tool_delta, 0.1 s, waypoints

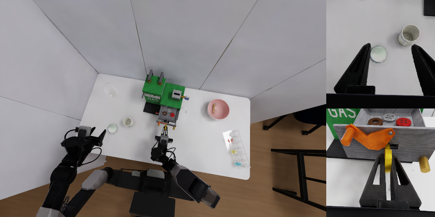R 14 834 110, 17 20 97, 98 5 -18, 7. L -339 711 84, 14 64 75, 98 0 -18, 58. Camera 952, 0 96 27, 100 0 0

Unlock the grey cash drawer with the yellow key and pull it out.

R496500477499499499493 L500500500500500500501
